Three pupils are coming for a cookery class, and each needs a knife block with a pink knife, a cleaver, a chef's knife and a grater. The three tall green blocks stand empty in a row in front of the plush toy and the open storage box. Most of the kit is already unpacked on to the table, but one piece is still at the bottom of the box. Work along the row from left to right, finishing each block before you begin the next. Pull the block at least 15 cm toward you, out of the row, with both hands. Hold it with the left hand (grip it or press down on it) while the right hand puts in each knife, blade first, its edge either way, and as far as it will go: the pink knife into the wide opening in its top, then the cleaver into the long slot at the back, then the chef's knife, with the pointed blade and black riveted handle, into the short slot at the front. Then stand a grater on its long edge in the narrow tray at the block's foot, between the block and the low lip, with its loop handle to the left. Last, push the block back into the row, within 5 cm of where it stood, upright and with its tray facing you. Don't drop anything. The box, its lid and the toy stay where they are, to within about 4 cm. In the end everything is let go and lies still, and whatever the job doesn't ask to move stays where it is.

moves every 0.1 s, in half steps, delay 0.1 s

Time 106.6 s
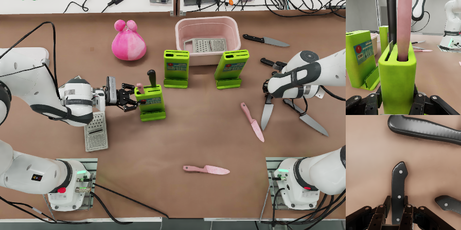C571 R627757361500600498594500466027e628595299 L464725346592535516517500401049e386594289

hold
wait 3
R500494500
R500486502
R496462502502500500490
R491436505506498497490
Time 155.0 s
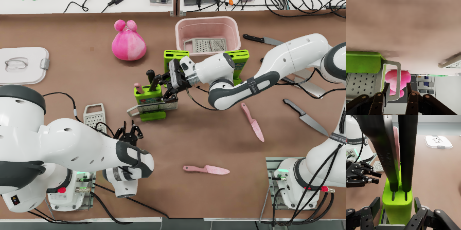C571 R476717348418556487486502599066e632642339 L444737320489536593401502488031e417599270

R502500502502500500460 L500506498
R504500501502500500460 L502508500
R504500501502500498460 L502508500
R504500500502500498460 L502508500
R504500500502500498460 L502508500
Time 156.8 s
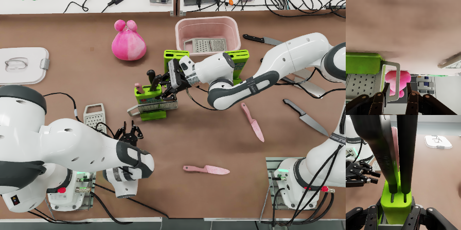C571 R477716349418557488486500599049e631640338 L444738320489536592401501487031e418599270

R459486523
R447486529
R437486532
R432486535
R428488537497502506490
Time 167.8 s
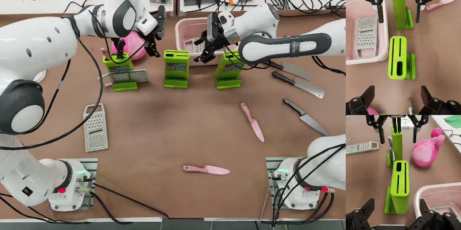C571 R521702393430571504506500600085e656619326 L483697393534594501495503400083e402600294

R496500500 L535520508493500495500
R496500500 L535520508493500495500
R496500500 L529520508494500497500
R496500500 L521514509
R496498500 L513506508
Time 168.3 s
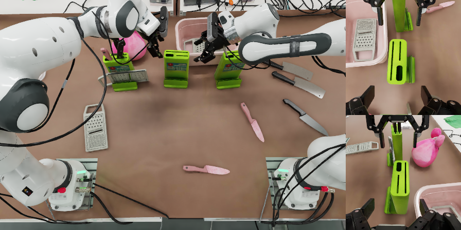C571 R521702393430571504506501600085e657619326 L487700394536593498495500400083e404602296

R496498500 L505498505
R496496500 L500494500
R498496502 L498492496
R498496502 L495494495
R498496502 L495496495
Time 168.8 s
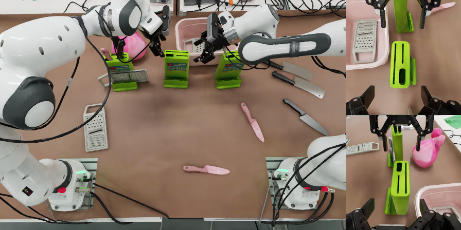C571 R520702393429571503506501600085e657620326 L488699395536593498495500400083e405604298

R498496502 L495498495
R498496500 L495498495
L495498495
L495498495
L495498495
L495498495
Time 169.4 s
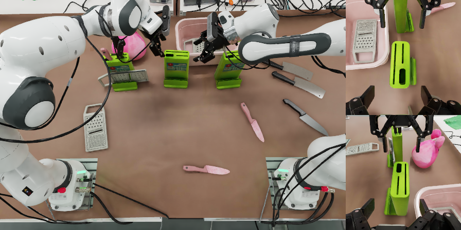C571 R520702393429570504506500600085e657620326 L488699395536593498495500400083e405604298

L495498495
L495498495
L495498495
L495500495
L498500496
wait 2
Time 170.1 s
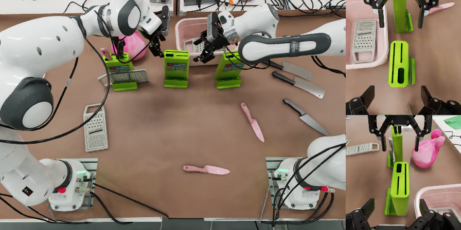C571 R520702393429570504506501600085e657620326 L487699394536593498495499400083e405603297

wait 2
R496504500 L504506501
R492508503 L506512503
R478520505 L515526504
R467530508 L523540505502502500500
R457544511 L529556508
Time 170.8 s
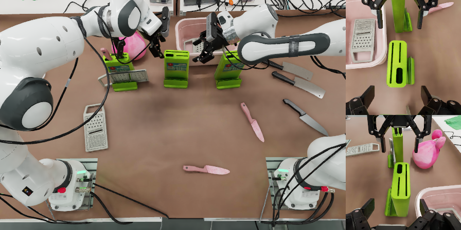C571 R518703392429570503505501600085e655621327 L488700393536593497495499400083e405604297

R451550514 L536568514
R450550516502502500492 L536574516502500498492
R452548516502504500492 L536574518502500498492
R464536517504504500492 L532562518502500498492
R474526517504506500500 L527548519
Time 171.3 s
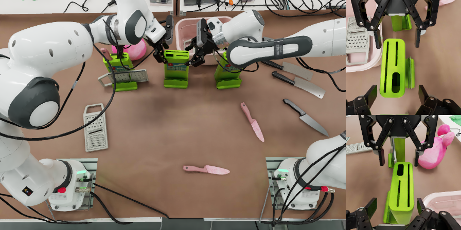C571 R509712392430571501503502600076e648626332 L492711391536593496493499400075e408606299

R486512518504506500490 L523530521502500498491
R496504519502506500490 L519518522502498498490
R502500518502506500490 L519510522502498498491
R504498516502506500500 L519510522
R504500514502506500500 L519510522
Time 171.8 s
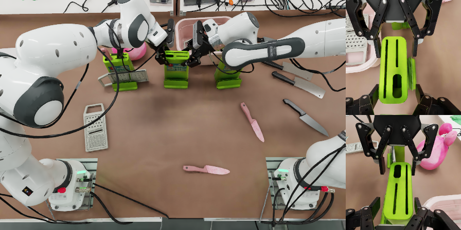C571 R508713393429571501503502600066e645627333 L492713391536593496493499400065e409608301

R503500512 L519510522
R503500510 L517510520
R501500506 L514510516
L509508511
L505504505
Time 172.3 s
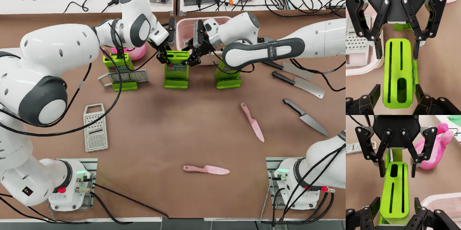C571 R508713394429570503505501600066e645627333 L494714394537593497494499400065e410609302

hold
L500496498
L498496496
R504500501502500498460 L498496496500500500460
R504500501502500498460 L497496494500500500460
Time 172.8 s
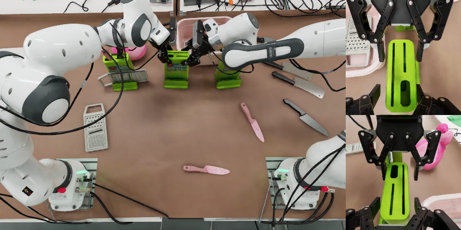C571 R507713394429570503505501600066e645627333 L495714395537593497494499400065e411610303

R504500501502500498460 L497496494500500500460
R504498500502500498460 L495496495500500500460
R504498500500500498460 L495496495500500500460
R502498500500500498460 L495496495500500500460
R502498500500500498460 L495498495500500500460
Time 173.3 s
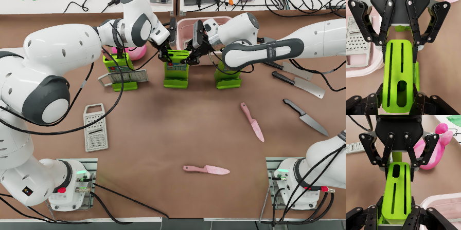C571 R508714394429570503506501600049e645627333 L495714395537593497494499400048e411610303

L495498495
L495498495
L495498495
L495498495
L495498495
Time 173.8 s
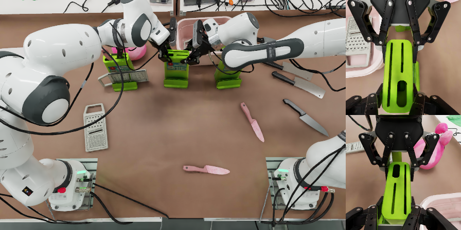C571 R508713394430571504506500600049e644627333 L495714395537593497494500400048e411610303

L495498495
R502500498 L495498493
R503502496 L497500492
R505502489 L498500486
R506502485 L500500480
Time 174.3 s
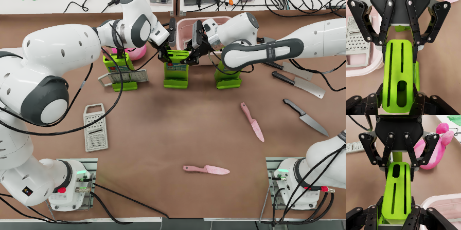C571 R507713393430571503505501600049e644626332 L494714394537593497494500400048e410609302

R507502475 L500500470
R506502465 L499500462
R506502453 L500500450
R507502445 L501500439
R510502436500500504490 L503500431
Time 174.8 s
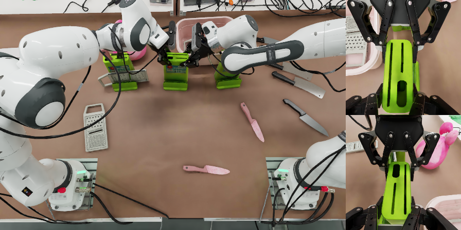C571 R507714389430572503505500600049e644624331 L494715389537593498495500400048e409606299

R511500430 L505500425500500502490
R513500426 L506498421
R513500424498498502490 L506498419
R513500424 L506498419498498500490
R511500426 L504498421
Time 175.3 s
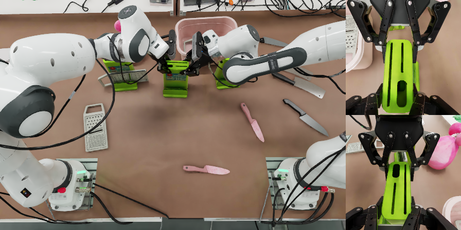C571 R507714377430571503504500600049e644620328 L494715377537593499496500400049e407602293

R511500426 L504498421
R511498426498498502490 L504498421
R513498426 L506498421500498500490
R513498426 L506498423
R511498446 L505498441
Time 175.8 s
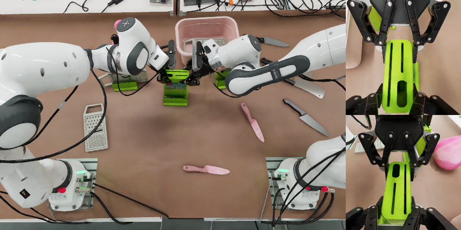C571 R507714365430571501502500600049e644615325 L494715365537593499497500400049e404597286

R512498450 L505496447
R511498456500500502490 L504496453
R511498462 L505496459500500500490
R512498464 L505496459
R512498466 L505496463
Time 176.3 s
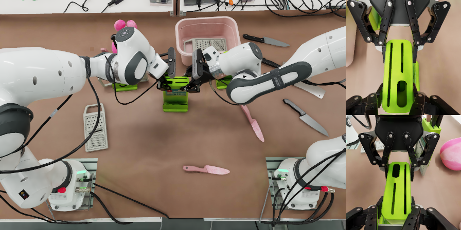C571 R506714357430571501501500600049e643613323 L494715357537593499498500400048e401595282

R512498470 L506496467
R513498476 L507496473
R513498478 L507496473
R511498478500500502490 L507496473498500502490
R511498478 L505496475
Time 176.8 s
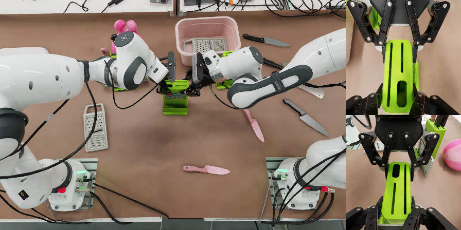C571 R506714354430571500501500600049e643611322 L494715353537593500498500400048e400594280

R512498482 L505496477
R512498482 L505496479
R512498486 L506496483
R513498488 L506496485
R513498490 L506496487
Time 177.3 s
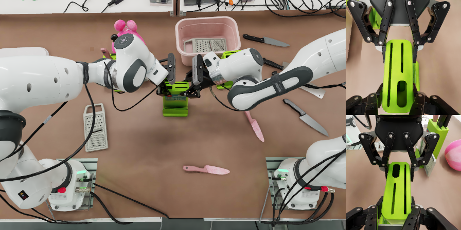C571 R506714352430571500500500600049e643611321 L494715352537593500499500400049e400594279

R513498492 L507496489
R513498492 L507496489
R511498495 L505496491
R508498499 L501496496
R504498503
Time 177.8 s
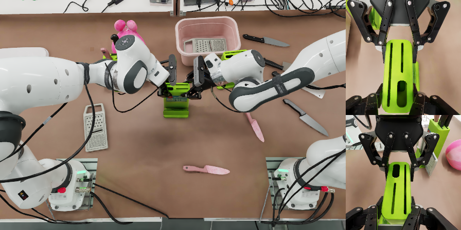C571 R508714350429571500501501600049e643611321 L495715350537593499499500400049e400593279

R503498508 L497496504
R501498508 L497496504
R501498510 L497496506
R501498510 L497498506
R501498510 L497498506
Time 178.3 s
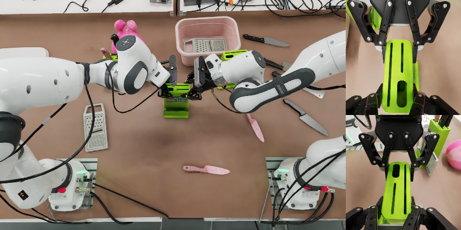C571 R508714350429570500501501600049e644610320 L495715350536593499499500400049e400593279

R501498510502500500527 L497498506500500500527
R501498510502500500527 L497498506500500500527
R503498510502500500527 L497498506500500500527
R501498508502500500522 L497498508502500500523
R494498497500498500508 L498500512502500500510
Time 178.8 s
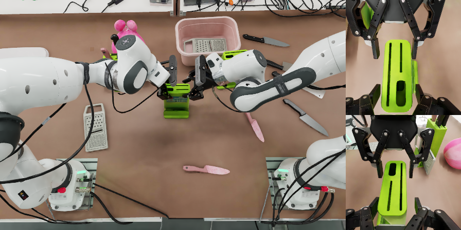C571 R510714353429571502503500600076e644610320 L494714349536593498498499400075e400593279

R486500488 L499504510
R486500486 L501504508
R486500486 L503504506
R489500491 L502504504
R493500495 L502504504
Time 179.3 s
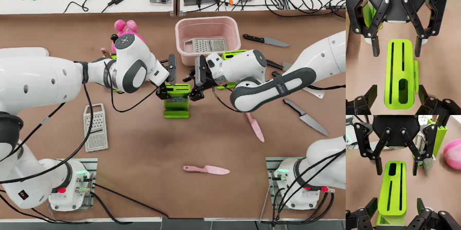C571 R508714351429571501501500600076e644610320 L494714350536593499498499400075e399593279

L502504504
R499498504 L502504504
R499498504 L502504504
R499498504 L502504504
R502494504 L502506504501500494500
R509488505 L502506504501500490500
R523472503 L502508502501500476500
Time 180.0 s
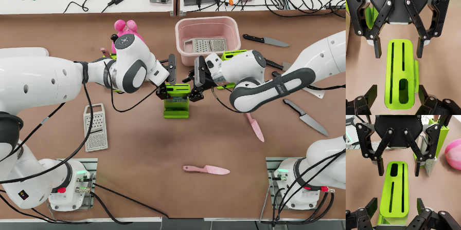C571 R508714351430571501501500600076e645609319 L494714351537593499498500400075e399593279

R536458502 L500508498500498466500
R556442495500500496500 L497510494499498458500
R569436485499500492500 L493510491501498458500
R562450482499500492500 L493504493500498468500
R562464462500502482500 L495500493502498466500
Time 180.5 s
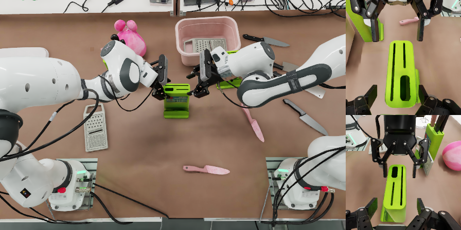C571 R516702351431572499499502600076e654606313 L494716351559580498498500400075e398593280

R559476440501504472500 L497496492499498462500
R546486446501506474500 L501494490500500468500
R537506439502508469500 L499498490498500468500
R532526434504510467500 L503500492498500466500
R527534426504510467500 L505504491498500464500
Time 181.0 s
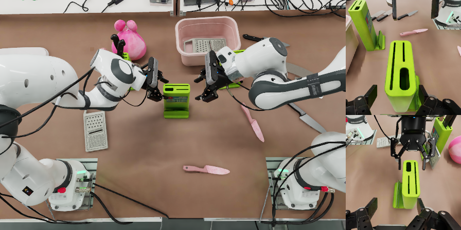C571 R522699338442582496499504600076e657598302 L493716350574567498497501400075e397594282

R521540425504510467500 L505516493498498466500
R517548427504510467500 L508524497498498466500
R513550430504510467500 L510530501498498464500
R509536457505510477500 L510524503499498472500
R505536457505510479474 L509524507499496474500
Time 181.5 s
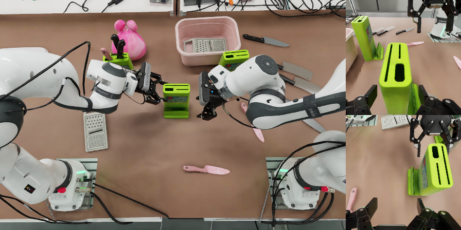C571 R524706322458591497501504600076e649592292 L493720348585553497496500400075e397595287

R504536453505510479474 L511524507499496472500
R503542441503508475474 L513524506500496468500
R501530458504508483490 L509520507499496476500
R497532456504508481500 L505518509500494482500
R494536448504508481500 L507510509500494484500
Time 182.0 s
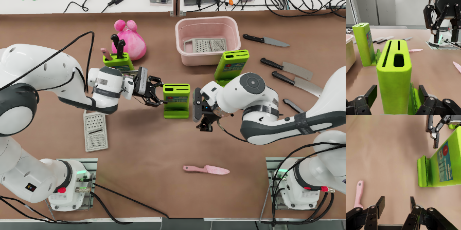C571 R525713311470595498504503600050e641589286 L493725348591541496496499400075e399599293

R490540435503506477500 L511504511500494484500
R486528451504506483500 L509502511500494486500
R484530452506506483500 L507502511501494490492
R484530452506506481500 L508500513501494492492
R483534442505506479500 L508498513501494494492
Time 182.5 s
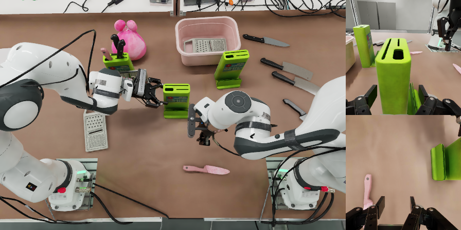C571 R527720298483598497505504600050e632588280 L494726348593537496496499400068e400601296

R479524458506506483500 L508496513501494494500
R479526458508506483500 L508496513501494494500
R480530454508506481500 L507498509501496496500
R481536444507506479500 L505500507e512504499
R479526462508504485500 L503502506e512504499
